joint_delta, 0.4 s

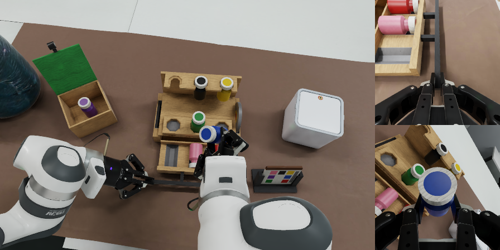R joints 21 -20 30 -143 -72 147 56, 407 -27 243, 84 6 -54, 46 -60 65, 42. L joints -41 -13 15 -162 -85 141 138, 322 150 39, 4 -74 -67, -100 -6 0, 11. Camera 181 24 777, 42 4 -91, 13 -99 1

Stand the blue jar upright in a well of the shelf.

R434595520527302504896460 L500500500500500500500489
